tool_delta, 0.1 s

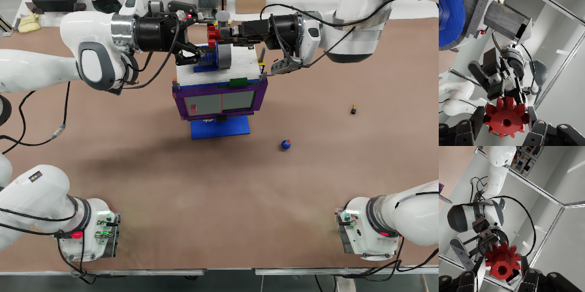R 7 408 429, -99 -8 -15, 15 -84 -53, 46. L -19 407 428, 99 -6 -10, 0 -87 50, 56. Camera 935, -1 94 35, 100 1 0

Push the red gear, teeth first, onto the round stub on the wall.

R499497503502499499501 L500500500500500500459
